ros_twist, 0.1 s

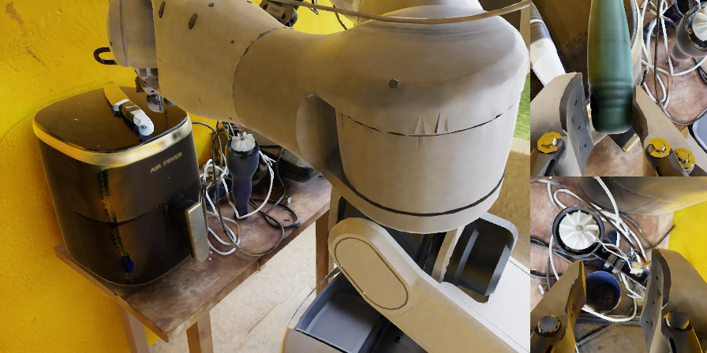R 331 74 388, 17 65 -74, 94 12 32, 34. L 323 300 370, 62 -53 -58, -65 -76 -1, 24. Camera -204 737 619, 52 -68 -52, -80 -61 0

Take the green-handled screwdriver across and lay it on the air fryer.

right_twist: {linear: {x: 0.023, y: -0.004, z: -0.006}, angular: {x: 0.05, y: 0.28, z: -0.22}}
right_gripper: {position: 0.033}
left_twist: {linear: {x: 0.065, y: 0.131, z: -0.012}, angular: {x: -0.03, y: -0.02, z: 0.64}}
left_gripper: {position: 0.000}
